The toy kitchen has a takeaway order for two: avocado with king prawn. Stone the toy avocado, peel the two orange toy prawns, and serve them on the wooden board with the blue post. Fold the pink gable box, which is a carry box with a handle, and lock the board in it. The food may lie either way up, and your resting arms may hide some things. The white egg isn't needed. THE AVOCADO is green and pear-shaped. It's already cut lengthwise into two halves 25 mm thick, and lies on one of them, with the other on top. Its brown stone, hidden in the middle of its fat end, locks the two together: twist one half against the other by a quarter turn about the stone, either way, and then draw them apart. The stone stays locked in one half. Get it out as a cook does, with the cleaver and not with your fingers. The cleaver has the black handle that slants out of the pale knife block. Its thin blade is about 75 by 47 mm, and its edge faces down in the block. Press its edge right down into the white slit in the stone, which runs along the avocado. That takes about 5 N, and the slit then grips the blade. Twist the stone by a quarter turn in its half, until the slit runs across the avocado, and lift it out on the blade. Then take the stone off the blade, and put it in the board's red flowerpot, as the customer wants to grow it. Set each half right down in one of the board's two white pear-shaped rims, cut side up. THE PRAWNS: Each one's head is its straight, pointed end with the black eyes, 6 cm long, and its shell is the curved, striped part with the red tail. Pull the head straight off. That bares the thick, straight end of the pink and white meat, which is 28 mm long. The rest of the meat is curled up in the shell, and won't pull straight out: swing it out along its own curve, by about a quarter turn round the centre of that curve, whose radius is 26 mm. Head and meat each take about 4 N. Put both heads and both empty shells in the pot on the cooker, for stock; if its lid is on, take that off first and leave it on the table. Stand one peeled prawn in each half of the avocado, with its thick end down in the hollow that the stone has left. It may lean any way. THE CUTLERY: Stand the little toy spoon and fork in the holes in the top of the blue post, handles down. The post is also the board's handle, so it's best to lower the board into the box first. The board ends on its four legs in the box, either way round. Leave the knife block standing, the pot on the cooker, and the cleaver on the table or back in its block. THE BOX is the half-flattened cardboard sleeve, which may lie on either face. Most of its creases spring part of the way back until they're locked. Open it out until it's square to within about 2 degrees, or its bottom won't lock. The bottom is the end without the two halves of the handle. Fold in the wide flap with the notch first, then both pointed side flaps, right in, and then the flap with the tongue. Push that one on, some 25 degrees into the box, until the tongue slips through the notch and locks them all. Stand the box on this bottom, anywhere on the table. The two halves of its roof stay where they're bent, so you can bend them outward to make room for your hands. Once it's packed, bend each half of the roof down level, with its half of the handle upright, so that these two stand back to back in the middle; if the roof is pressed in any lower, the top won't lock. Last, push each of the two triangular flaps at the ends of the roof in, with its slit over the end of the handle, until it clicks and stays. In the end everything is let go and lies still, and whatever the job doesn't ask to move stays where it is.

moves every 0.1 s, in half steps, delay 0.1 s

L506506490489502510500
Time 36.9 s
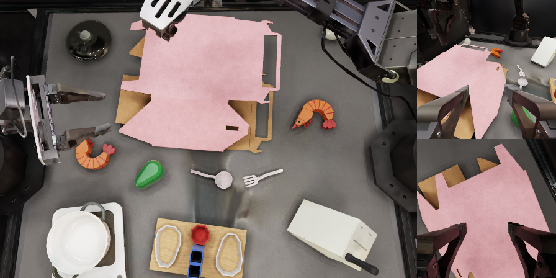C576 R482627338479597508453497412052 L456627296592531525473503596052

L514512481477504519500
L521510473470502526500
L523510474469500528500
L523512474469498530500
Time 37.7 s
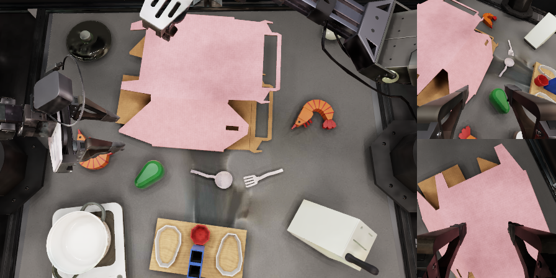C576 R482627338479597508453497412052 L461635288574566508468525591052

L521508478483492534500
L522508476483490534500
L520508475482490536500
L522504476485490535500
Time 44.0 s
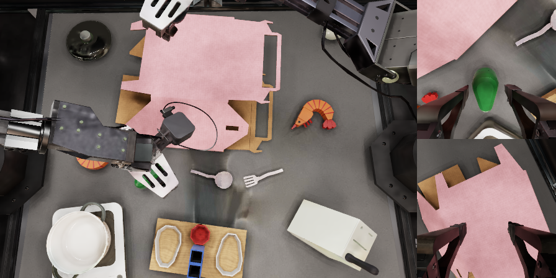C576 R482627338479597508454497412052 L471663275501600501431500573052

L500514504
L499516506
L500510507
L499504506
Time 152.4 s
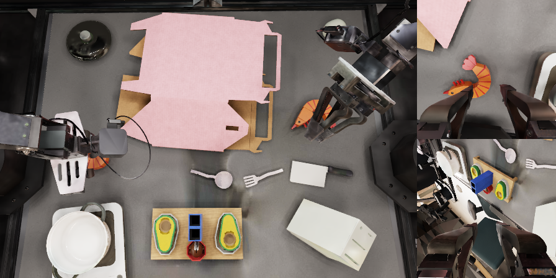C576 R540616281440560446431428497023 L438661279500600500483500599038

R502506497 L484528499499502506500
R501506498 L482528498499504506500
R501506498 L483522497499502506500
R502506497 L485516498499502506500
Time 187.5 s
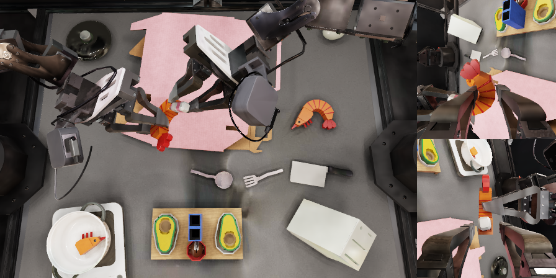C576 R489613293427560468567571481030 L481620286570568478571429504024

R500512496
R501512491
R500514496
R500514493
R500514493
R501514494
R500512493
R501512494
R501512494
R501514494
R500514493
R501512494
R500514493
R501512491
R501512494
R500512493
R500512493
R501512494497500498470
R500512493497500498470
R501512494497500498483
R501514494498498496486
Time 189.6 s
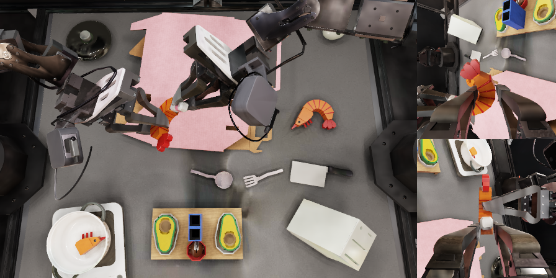C576 R489613293427560468567571480015 L481620286570568477571429504024

R501514494498498496486
R501512494498498496486
R501512494
R501514494
R500510493
R500510496
R500510493
R499510494
R500510493 L495500497491488504490
R500512493 L491500492480476506490
R500510496 L492498490476470509490
R500510493 L491500492475470510490
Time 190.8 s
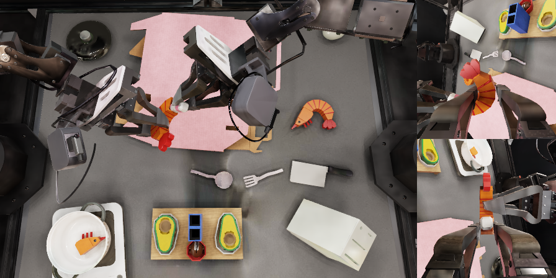C576 R489613293427560468567571480015 L481619284570568479571434524024

R500510493 L492496490473470509490
R500510493 L496494491473472509490
R500510493 L496494491473472509490
R500510496 L498490492473472509490
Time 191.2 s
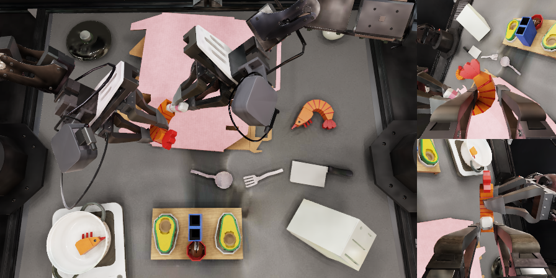C576 R489613293427560468567571480015 L481618283570568479568445549024

R500512493 L501490491474472508490
R499510494 L503488492474472508490
R499510494 L503490492473472509490
R500512496 L503492492475472510490
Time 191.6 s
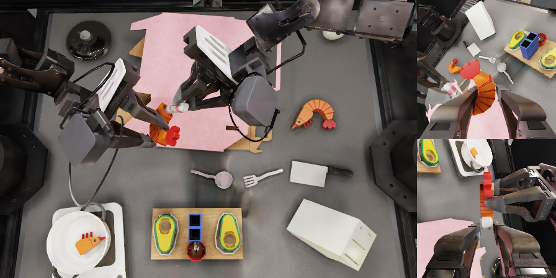C576 R489613293427560468567571480014 L482616282570569480559461571024

R499510497 L503494492475472510490
R500512496 L503498492474472512490
R501510498 L506496494474472512490
R501510498 L506496494475472510490
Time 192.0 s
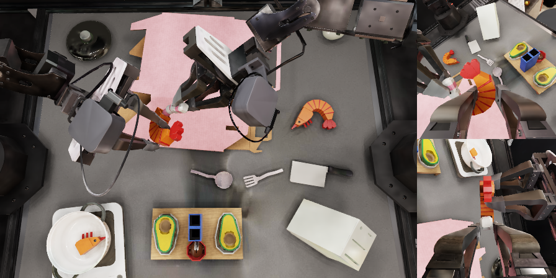C576 R489613293427560468567571480014 L483615281569570480547477585024

R501512498 L505496496475472510490
R499512497 L505492496475472510490
R499510497 L506492494475474510490
R499510497 L505492489475474510490
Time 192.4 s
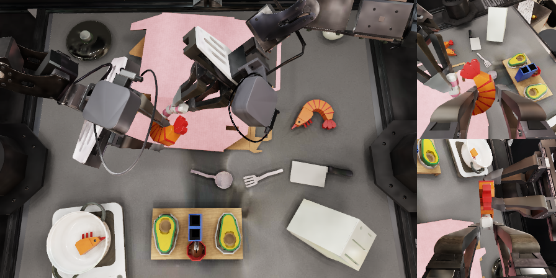C576 R489613292427560467567571480014 L485614280568571481528499596024

R501510498 L504484479476474509490
R499510497 L502478471478474505490
R502510501 L493484458486484503490
R501508503 L486492451494494501490
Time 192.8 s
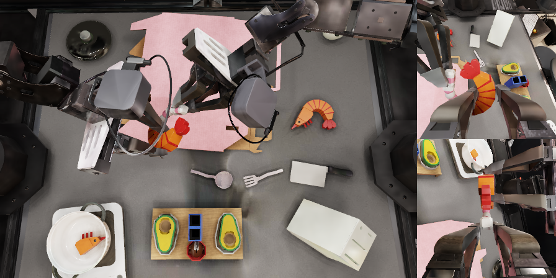C576 R489614292427560467568571480014 L485612276567571481513514598024

R517486503511500502490 L482494449
R532466506519502507490 L478500449
R520468487531500510490 L460516454514516508490
R500484469538498512490 L444530458521530515490
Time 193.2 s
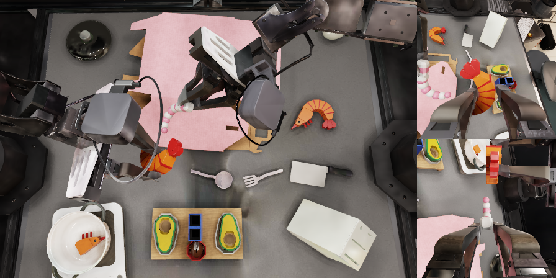C576 R492611293426562474566574487014 L482611267567572479514515598024

R484504454541496509490 L433536461524536522490
R477510453543496510490 L429540463524536522490
R475512456545498511490 L427542462526536523490
R473514460545498511490 L427540462526538523490
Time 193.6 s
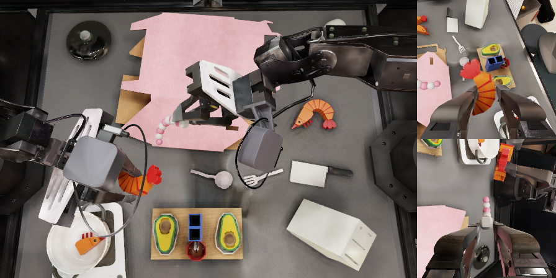C576 R488613286423563489562578507014 L471617259553582477532506595024

R472516457546496510490 L430540461526538523490
R474518458548494511490 L431538467526538523490
R472514457549494512490 L429542466525538525490
R471510456549492512490 L429544466525538525490
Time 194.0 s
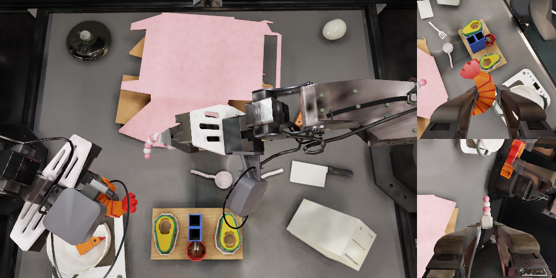C576 R483615278419558506558576529014 L458623251534592479553500585024

R471508456550492510490 L429546466525538525490
R468502457552492511490 L431542467525538525490
R468498457551492513490 L430542468526538523490
R468498457551492513490 L430542468526538523490
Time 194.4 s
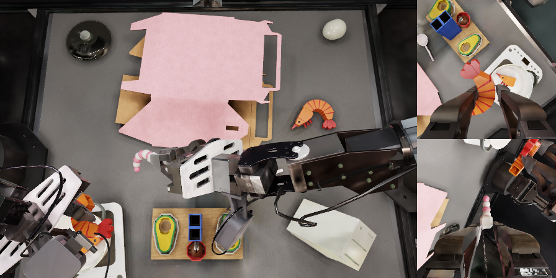C576 R479618272417552518554570548014 L449628244520597484567498574024

R467498458551494513490 L429548470526538523490
R467496458550496514490 L431550471526536523490
R477492472531496510490 L446566481522528518490
R488490485517496506490 L461578490517520515490
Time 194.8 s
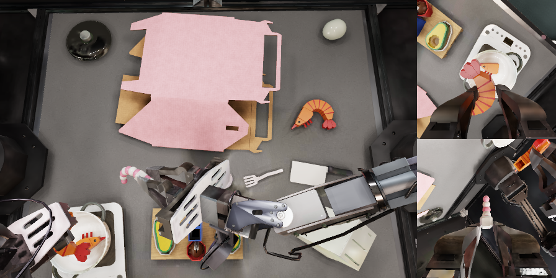C576 R474619265413541529549558565014 L438636237506600494581499558024

R494486499505498503490 L475572499511514509490
R496486502 L483564504507508504490
R496488502 L489558507505506503490
R494488501 L492552509503504502490
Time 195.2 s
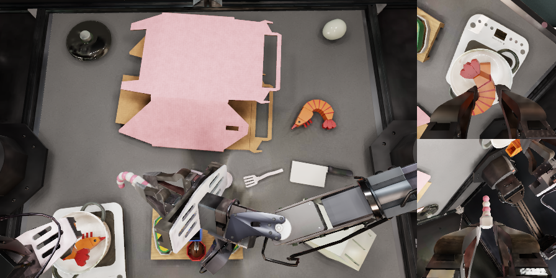C576 R474619265413540528548557566014 L435647236502600497583500555024

R494488501 L494544510
R497492501 L493530512504504500490
R499494502 L494524510504504500490
R499494502 L492526514505502503490
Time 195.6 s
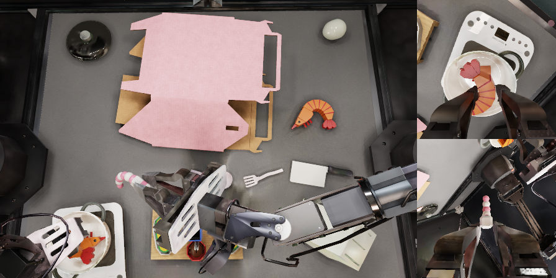C576 R473618265413540528548558566014 L435652236503600497583500555024

R499492502 L493526512505504503490
R499494502 L493526512
R499494502 L493526512
R497492501 L493526512
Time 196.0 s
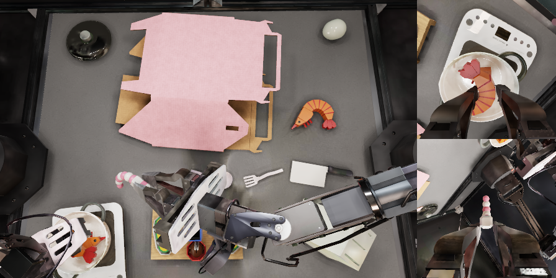C576 R473618265413540528548557566014 L435654236502600497583500555024

R499496502 L493520512
R499496502 L492514509
R499494502 L493510512
R499494502 L492510514
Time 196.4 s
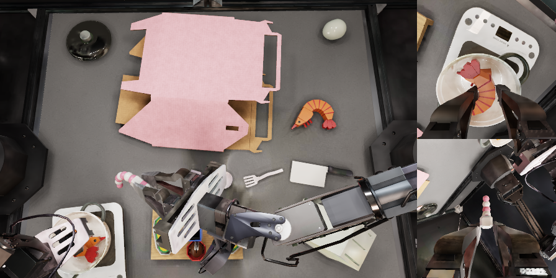C576 R473618265413540528548557567014 L435656236502600497584500555024

R499496502 L491510511
R499494502 L494508510
R497494501 L493508512
R497494501 L492508514
L493508512
L493508512
L493508512
L493508512
L493508512
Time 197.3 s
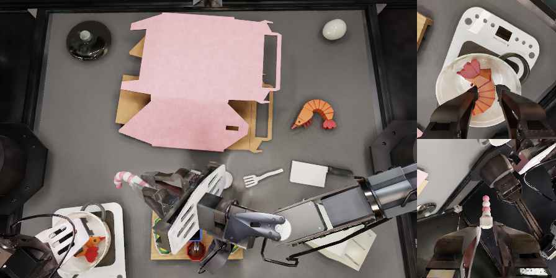C576 R473618265413539528547557567014 L435656236502600497584500555024

L495506508
L497504505
L497502505
L497502505
L497504505
L498502503
L498502503
L498502503
L498502503
L498502503
L498502503
L498502503
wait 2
L498502503
L498502503
L498502503
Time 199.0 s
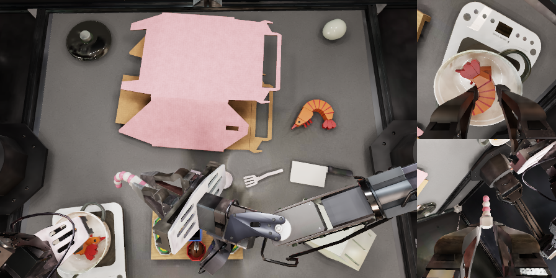C576 R473618265413539528547557567014 L434657237501600499584500554024

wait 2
L499502502500500500514
L501502503500500500512
L500498500498500499510
hold
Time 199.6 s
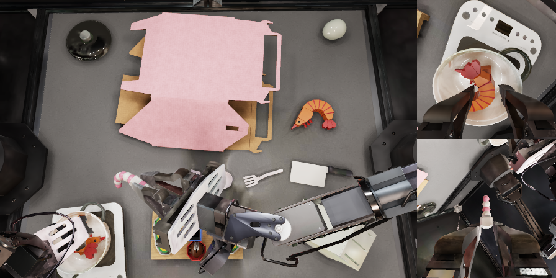C576 R473618265413539528547557567014 L434657237501600499584500554035

hold
hold
hold
hold
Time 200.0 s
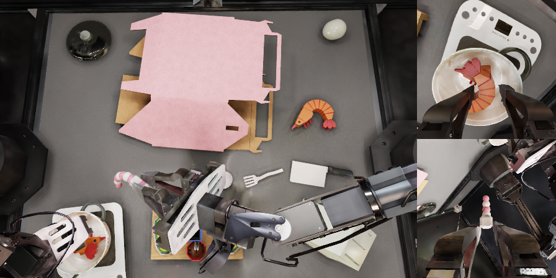C576 R473618265413539528547557567014 L434657237501600499584500554035

L506460494499500497500
L512420489498500496500
L518396494492496495500
L518394504487492494500
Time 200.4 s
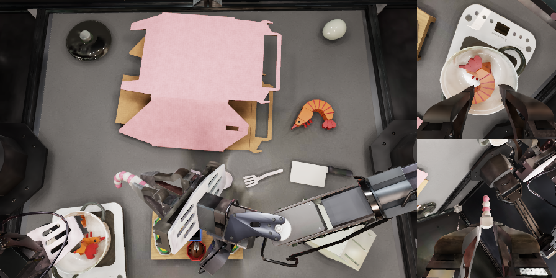C576 R473618265413539528547557567014 L435645237503600496584500554035

L522418525475486494500
L526442542468480494500
L531456549464474494500
L529464551464474494500
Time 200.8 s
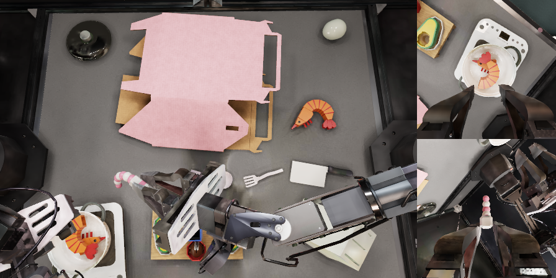C576 R473618265413539528547557567014 L439634245508597479578507562035

L527464547462476493500
L528464546460476492500
L531462545459474494500
L531460545459474494500
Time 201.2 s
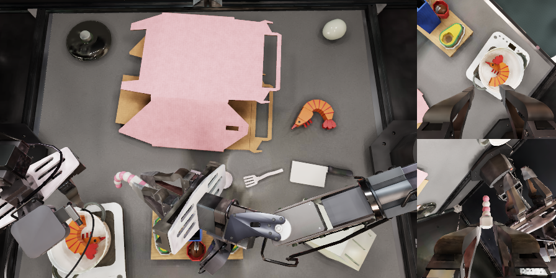C576 R473618265413539528547557567014 L444628253516591462571516568035

L533460546459476494500
L535458545459476494500
L537456547459476494500
L536456548459478494500
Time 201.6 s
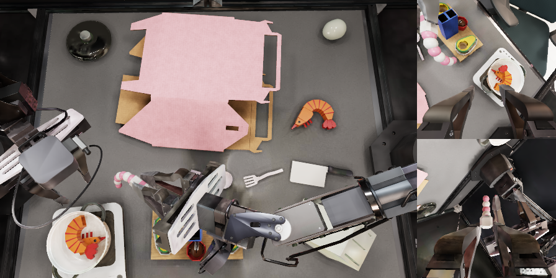C576 R473618265413539528547557567014 L449622263526579445562530573035

L538454549459478491500
L539452550460476489500
L539452550459476491500
L539454550460478489500
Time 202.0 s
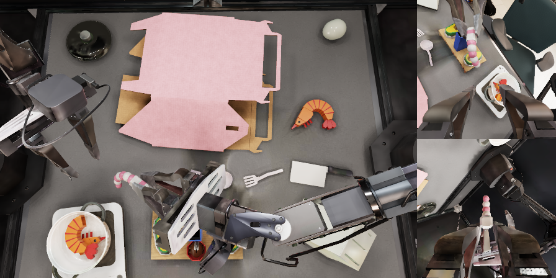C576 R473618265413539528547557567014 L455615273539562432552546572035

L546472524463482491500
L554490500466484493500
L549506474480492495500
L539516460488498497500
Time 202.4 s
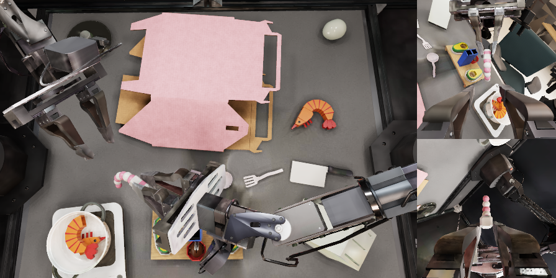C576 R473618265413539528547557567014 L462613275548550428547555569035

L526520458494502499500
L516512470
L514510478
L513508480
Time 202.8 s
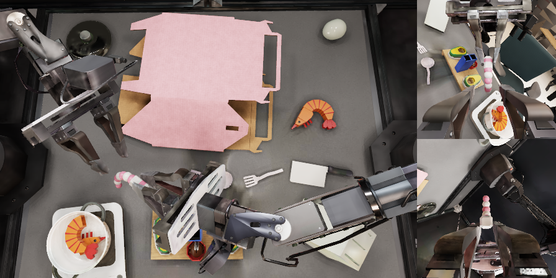C576 R473618265413539528547557567014 L465616270549548427547556568035

L512510477
L507508481
L508506484
L509506482
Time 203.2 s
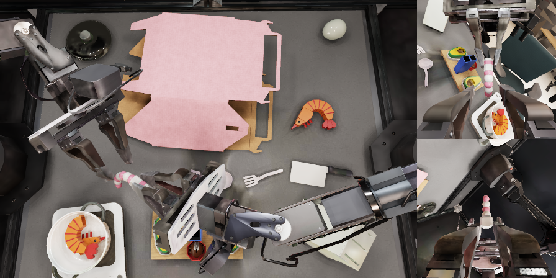C576 R473618265413539528547557567014 L467618268549548427547556568035

L510506480
L511506479
L509506482
L506504487
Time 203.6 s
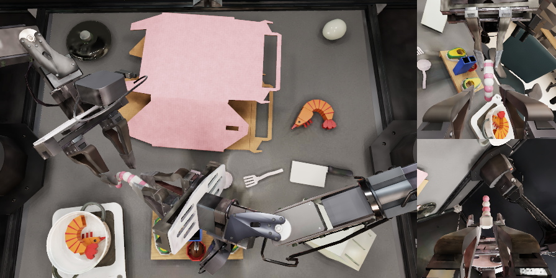C576 R473618265413539528547557567014 L468619266549548427547556568035

L503502492
L501500491
L501498491
L501498491
L503498492
L503498492
L503498492
L501498491
L503498492
L503498492
L503498492
L501500491
L501498494
L503498492
L501498491
L501498491
L503498492
L503498492
L501498491
L501498491
L501498494
L501498491
L501498491498504499465
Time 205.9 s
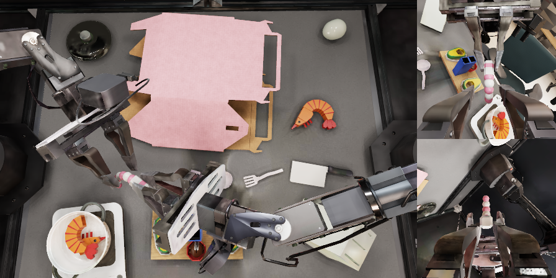C576 R473618265413539528547557567014 L468619266549548427547556568035

L501498494498502499465
L501498494498502499479
L503498495498502499487
L503500495498502499487
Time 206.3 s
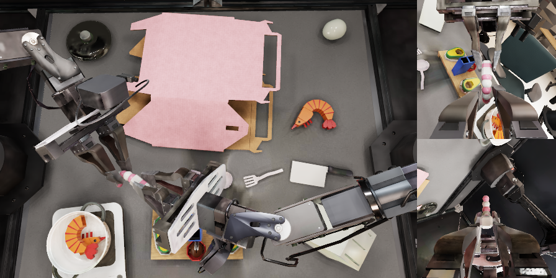C576 R473618265413539529548557567014 L468619265548548427547556568013

L503498495498502499487
R500496500 L503500495
L501498494
L503498495
L503498495
L503498495
L503498495
L503498495
L501500494
L503498495
L503500495
L503500495
L503498495
L503500495
L503498495
L503498495
L502498497
L503498495
L503498495
R500498500500500500535 L502498497
R500496500500500500535 L503498495
R501500498500500500527 L503498495
R502500501499502502508 L501498494
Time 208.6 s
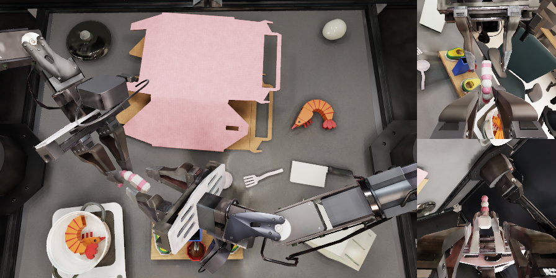C576 R473617265412539529547556568047 L468619266548548427547556568013

L501498494
R502504501 L503498495
R502506501 L501498494
R503504499 L501498494
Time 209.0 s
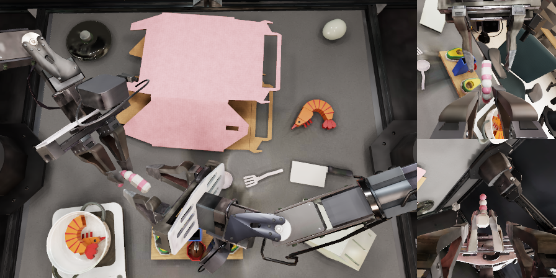C576 R473617265412538529546556569048 L468619266548548427547556568013

R503506502 L501498494
R532496501494506499500 L499492497497496505490
R562488498490510496500 L497488501495490511490
R580482493489512498500 L495484504498486515490
R581500503482520496500 L499494494496482521490
R576520519475530494500 L502506485498478527490
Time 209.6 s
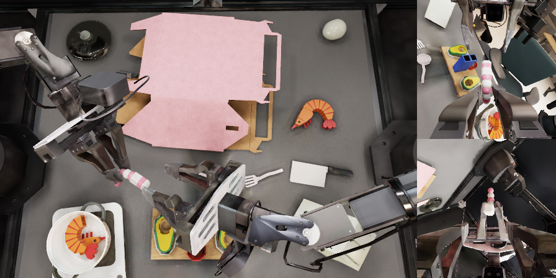C576 R485614266415541534553560560048 L468619266550553431531563571013

R569536533472536492500 L506510475495476530490
R563540535472538492500 L508512476497474531490
R562540536472538492500 L511510479498474529490
R562542536472538492500 L513508480499474528490
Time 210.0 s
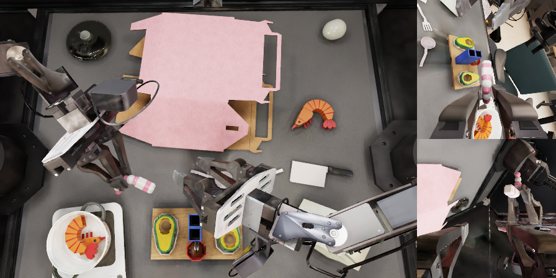C576 R496619273425549544565566537048 L469622263550561438505569572013

R562540536472538492500 L514506478498474527490
R563542535471538494500 L515506479498474527490
R563542539471540494500 L517506480498474529490
R563544539470540491500 L517508480498474529490
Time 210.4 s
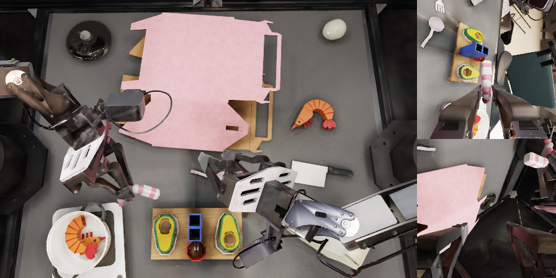C576 R506624278436559550572569510048 L471625259547569445478570568013

R562542541470540491500 L517510480498476529490
R563542539470540491500 L517508480499474528490
R565544540472540492500 L517508480499474528490
R564544537472540492500 L515508479499476528490
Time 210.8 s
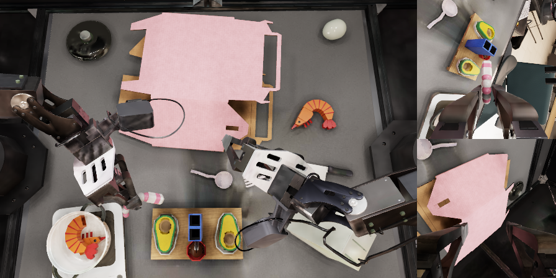C576 R516629285450569552573566483048 L473627256542576451452564560013

R565544536470540491500 L515508479498476529490
R565544536470540491500 L517508480498474529490
R564542533470540491500 L515510479500474531490
R563542535470540491500 L515508476498476529490
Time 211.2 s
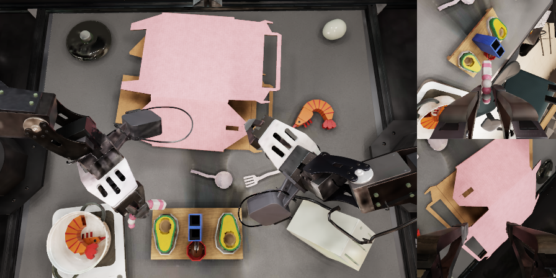C576 R526634291463579549568559457048 L474630252534583455431554548013

R565542536470540491500 L514508478498476529490
R566544534470540491500 L514508478498476529490
R565544531470540491500 L515506479498474529490
R564544530470540491500 L514506478498474529490
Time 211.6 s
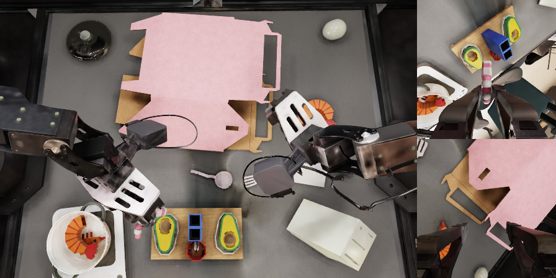C576 R536639297476587542557548434048 L476633249524588458414539533013

R564544530469540493500 L514508478498474529490
R562542529469540493500 L515506479498474529490
R563542527470540491500 L514506478498474529490
R561544526469538490500 L514506478498474529490
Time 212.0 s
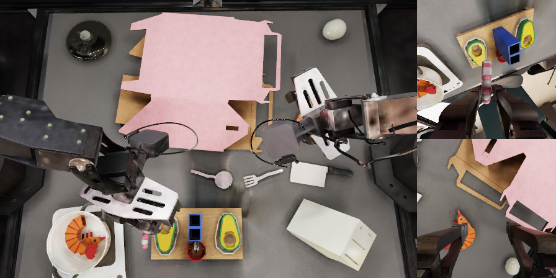C576 R546644304486594532541535416048 L477636246513590459404521516013

R564544526469538490500 L511510474497474531490
R561542526468538492500 L511514474495474530490
R555538522471536494500 L507538481497482524490
R551536517474532493500 L504560486498488518490
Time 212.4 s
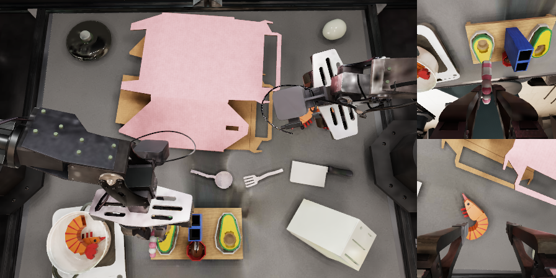C576 R555648310494598519522520405048 L479642243503591458400505502013

R543532510476526492500 L503564488500490512490
R546542512472530492500 L498542492500494507490
R550550514470532491500 L496518495
R541546509476526492500 L495504497
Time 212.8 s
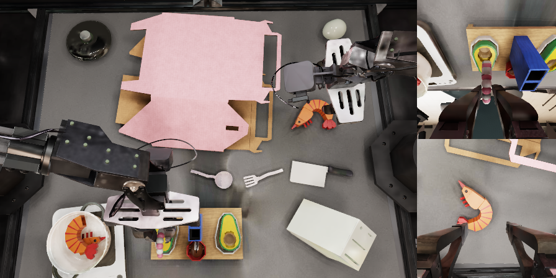C576 R562653314499600508506508401048 L479648242502591458400501498013

R526550500483516494500 L496500495
R514552490486508496500 L496500495
R512552489489506495500 L496500495
R511546490490506496500 L496500495
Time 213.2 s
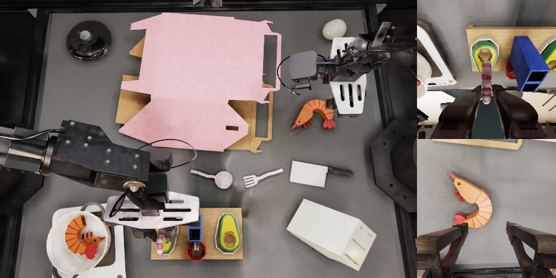C576 R564659315499600504502504400048 L479648242502591458400501498013

R509540489492504495500 L496500495
R508536491490506496500 L496498495
R509536489492504495500 L498498496
R509534489492504495500 L498500496
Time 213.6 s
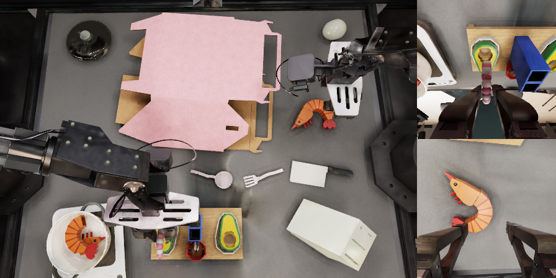C576 R565662316499600503500503400048 L479648242502591458400501498013

R509532489492504495500
R512530489492504495500
R509524489492504497500
R507520488492504497500
